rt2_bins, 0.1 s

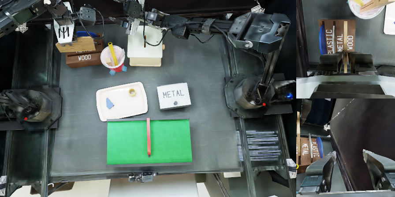R 336 91 209, 43 89 -13, 84 -34 43, 59. L 231 249 188, 0 -4 -100, -100 -8 0, 6. Camera -168 -18 852, 21 -1 -98, -6 -100 -1

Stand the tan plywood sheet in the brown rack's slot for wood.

0 128 128 128 128 128 128 26 129 128 125 127 128 127 255
